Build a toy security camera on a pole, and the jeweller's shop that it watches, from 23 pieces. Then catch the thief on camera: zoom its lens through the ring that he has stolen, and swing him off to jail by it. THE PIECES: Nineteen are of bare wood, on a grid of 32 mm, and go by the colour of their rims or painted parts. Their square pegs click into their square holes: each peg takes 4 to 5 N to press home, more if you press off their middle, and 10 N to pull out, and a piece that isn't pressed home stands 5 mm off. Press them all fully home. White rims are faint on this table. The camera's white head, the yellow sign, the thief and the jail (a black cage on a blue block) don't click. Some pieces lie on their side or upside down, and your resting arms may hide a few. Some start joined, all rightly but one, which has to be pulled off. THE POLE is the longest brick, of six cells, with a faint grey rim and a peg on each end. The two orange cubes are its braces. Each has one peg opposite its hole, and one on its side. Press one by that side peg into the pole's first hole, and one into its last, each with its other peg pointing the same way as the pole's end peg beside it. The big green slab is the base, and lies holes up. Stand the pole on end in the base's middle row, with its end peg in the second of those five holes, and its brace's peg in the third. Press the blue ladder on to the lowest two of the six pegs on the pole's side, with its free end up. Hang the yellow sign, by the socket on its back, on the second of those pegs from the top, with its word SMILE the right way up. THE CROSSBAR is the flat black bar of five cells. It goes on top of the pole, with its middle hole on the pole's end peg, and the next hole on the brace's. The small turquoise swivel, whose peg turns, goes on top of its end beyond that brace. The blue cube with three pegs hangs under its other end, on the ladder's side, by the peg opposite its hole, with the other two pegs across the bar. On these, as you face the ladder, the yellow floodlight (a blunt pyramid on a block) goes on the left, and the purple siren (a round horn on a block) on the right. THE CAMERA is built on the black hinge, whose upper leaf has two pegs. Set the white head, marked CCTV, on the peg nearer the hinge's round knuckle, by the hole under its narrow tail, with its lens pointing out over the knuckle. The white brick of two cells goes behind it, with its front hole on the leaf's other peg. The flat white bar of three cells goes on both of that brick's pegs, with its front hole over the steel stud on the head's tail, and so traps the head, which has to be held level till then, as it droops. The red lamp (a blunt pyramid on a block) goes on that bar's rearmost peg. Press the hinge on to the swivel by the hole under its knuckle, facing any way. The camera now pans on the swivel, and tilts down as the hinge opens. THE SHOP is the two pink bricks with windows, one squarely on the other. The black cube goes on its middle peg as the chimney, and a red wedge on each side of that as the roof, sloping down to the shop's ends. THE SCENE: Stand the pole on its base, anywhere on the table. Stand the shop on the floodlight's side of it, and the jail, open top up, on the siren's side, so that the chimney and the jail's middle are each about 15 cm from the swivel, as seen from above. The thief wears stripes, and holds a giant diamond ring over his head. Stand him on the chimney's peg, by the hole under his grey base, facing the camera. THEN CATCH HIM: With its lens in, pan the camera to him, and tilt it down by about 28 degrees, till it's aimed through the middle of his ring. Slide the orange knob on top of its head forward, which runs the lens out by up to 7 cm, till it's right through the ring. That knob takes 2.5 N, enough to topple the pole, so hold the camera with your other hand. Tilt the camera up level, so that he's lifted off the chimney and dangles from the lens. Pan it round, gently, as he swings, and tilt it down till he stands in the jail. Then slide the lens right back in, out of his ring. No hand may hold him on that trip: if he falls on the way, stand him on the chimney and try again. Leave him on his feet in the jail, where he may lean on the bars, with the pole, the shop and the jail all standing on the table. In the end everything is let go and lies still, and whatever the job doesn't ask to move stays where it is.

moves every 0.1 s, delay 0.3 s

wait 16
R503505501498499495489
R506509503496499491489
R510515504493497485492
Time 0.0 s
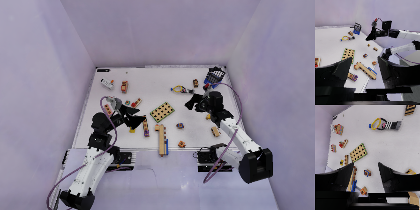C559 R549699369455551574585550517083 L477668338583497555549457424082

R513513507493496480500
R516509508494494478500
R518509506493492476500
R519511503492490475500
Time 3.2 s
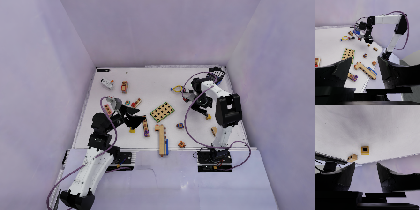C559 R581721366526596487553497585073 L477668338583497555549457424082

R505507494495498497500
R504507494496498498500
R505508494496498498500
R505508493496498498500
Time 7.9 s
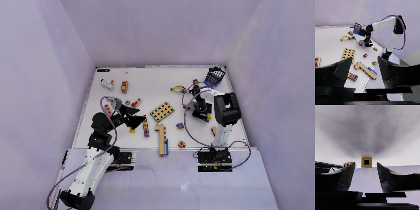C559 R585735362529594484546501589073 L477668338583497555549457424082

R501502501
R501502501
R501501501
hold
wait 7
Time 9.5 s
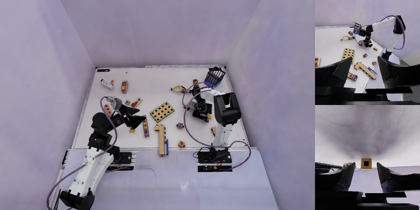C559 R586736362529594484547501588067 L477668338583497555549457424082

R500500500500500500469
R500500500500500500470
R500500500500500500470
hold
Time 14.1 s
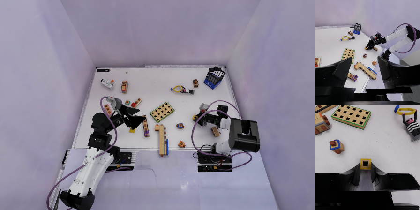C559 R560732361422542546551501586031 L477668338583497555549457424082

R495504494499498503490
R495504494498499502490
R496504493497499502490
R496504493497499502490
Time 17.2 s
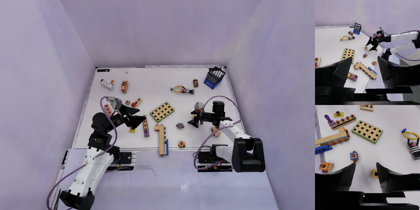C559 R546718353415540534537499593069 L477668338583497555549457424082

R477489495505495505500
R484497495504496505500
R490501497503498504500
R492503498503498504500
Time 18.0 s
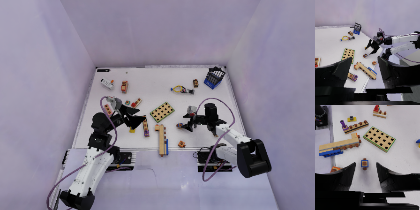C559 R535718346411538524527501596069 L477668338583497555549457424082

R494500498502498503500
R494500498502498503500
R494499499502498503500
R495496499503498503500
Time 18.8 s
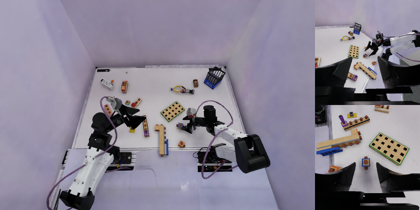C559 R535723345411539524527503596069 L477668338583497555549457424082

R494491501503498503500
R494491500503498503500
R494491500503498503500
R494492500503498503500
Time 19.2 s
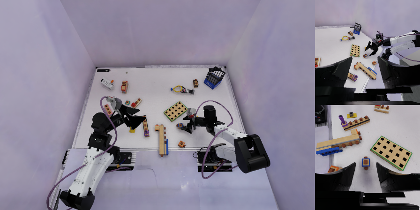C559 R535723345411538524527503596069 L477668338583497555549457424082

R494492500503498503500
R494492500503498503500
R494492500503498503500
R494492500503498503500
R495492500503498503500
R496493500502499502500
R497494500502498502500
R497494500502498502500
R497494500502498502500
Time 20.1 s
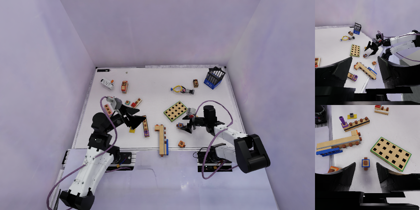C559 R535723345410538524526502596069 L477668338583497555549457424082

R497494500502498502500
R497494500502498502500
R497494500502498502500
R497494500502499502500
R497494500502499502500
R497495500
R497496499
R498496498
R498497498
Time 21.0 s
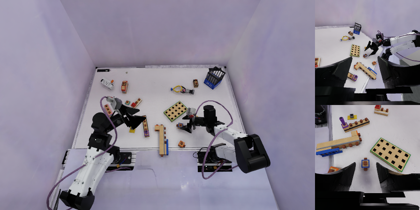C559 R535722346410537524526502596069 L477668338583497555549457424082

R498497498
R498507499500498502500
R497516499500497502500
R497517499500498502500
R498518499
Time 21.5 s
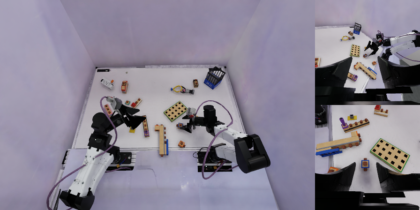C559 R534722346410536524526501597069 L477668338583497555549457424082

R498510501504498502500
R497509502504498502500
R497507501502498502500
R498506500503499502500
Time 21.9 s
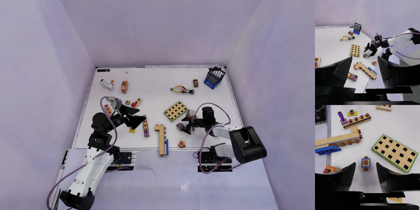C559 R534728345410537522525503597069 L477668338583497555549457424082

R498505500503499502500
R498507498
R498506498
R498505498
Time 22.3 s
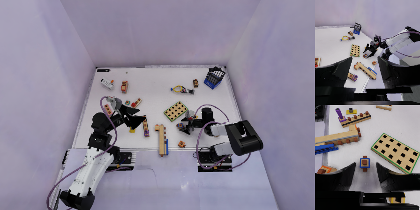C559 R534731346409536522524502597069 L477668338583497555549457424082

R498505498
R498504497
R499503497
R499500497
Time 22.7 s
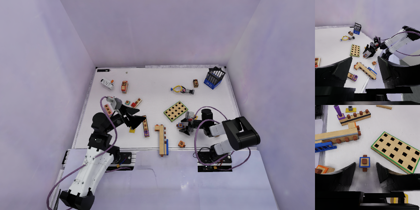C559 R534733346409535522524501597069 L477668338583497555549457424082

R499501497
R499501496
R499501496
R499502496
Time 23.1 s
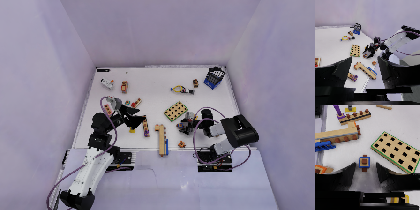C559 R534734346409534523524500597069 L477668338583497555549457424082

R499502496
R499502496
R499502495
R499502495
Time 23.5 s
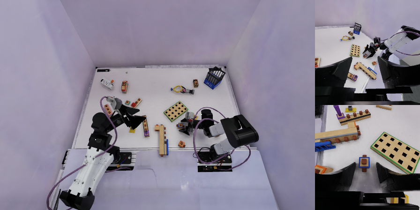C559 R534734346409534523524499597069 L477668338583497555549457424082

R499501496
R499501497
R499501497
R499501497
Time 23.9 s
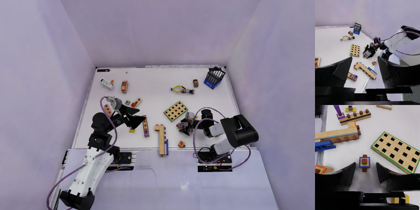C559 R534734346409534523524500597069 L477668338583497555549457424082

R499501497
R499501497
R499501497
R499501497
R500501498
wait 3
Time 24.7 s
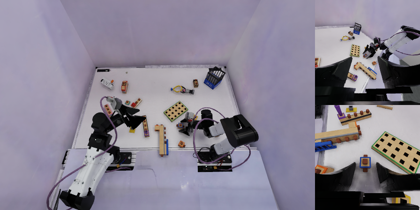C559 R533734345409534522524501597069 L477668338583497555549457424082

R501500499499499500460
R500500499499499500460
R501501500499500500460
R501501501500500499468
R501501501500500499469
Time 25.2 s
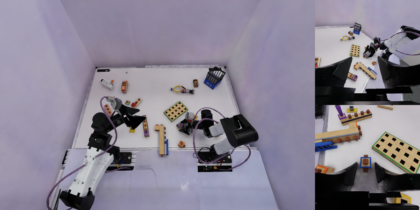C559 R533734345408534522523501597058 L477668338583497555549457424082

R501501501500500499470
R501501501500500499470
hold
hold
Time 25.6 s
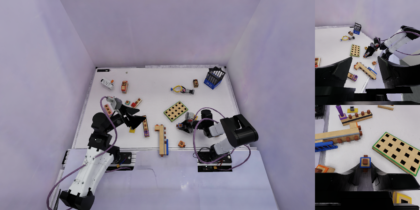C559 R533734345408533521523501597031 L477668338583497555549457424082

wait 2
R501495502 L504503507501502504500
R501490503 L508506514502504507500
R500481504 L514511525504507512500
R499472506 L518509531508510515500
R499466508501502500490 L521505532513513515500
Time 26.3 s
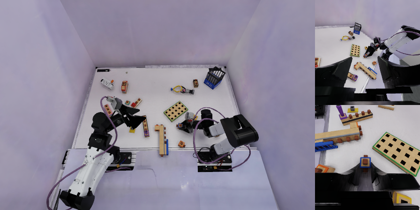C559 R533734345408534520522502598031 L477670339583499555550457425082

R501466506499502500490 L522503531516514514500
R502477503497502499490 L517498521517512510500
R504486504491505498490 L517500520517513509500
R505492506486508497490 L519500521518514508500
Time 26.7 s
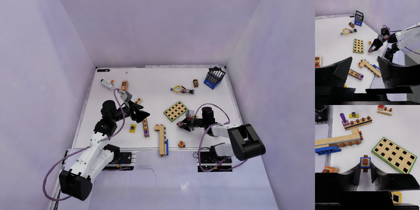C559 R533726346408534521522501598031 L482679349586515549550460423082

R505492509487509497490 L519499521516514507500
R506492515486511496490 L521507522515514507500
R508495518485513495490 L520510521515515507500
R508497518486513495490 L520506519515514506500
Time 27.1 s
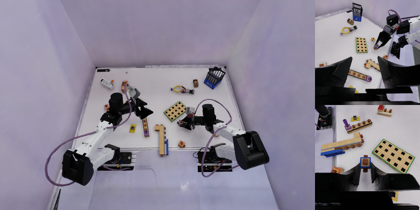C559 R533722345409536519522506597031 L486685356588522542547470417082

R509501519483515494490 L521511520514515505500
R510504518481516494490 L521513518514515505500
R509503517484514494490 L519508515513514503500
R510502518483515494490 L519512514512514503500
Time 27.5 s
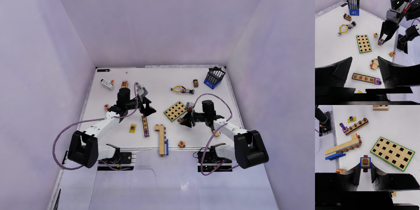C559 R534719348412543520531519593031 L491695363590530532539479410082

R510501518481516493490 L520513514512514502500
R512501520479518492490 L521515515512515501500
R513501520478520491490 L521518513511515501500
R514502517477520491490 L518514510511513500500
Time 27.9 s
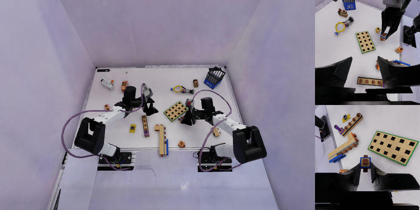C559 R535720350416550520540531586031 L495703368591534525532485406082

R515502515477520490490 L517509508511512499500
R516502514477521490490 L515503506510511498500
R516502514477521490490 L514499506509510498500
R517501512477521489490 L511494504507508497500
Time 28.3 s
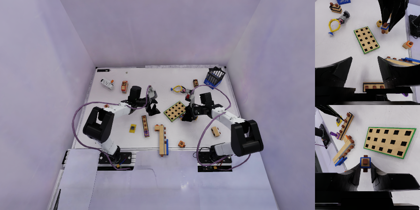C559 R538720355423561520555546570031 L499714372591538517522490403082

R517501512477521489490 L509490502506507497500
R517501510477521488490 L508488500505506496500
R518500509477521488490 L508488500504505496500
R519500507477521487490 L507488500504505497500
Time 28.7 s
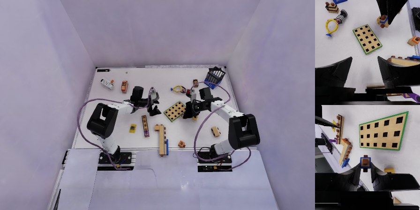C559 R541720358432572516568554549031 L501718373591539514517495402082

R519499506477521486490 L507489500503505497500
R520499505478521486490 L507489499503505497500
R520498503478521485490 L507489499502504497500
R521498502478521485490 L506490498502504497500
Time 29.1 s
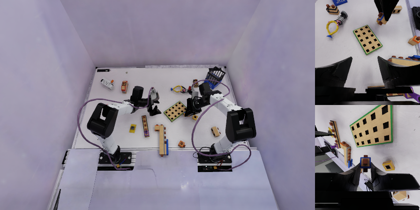C559 R544719360440579511578555529031 L501718373591538514516496401082

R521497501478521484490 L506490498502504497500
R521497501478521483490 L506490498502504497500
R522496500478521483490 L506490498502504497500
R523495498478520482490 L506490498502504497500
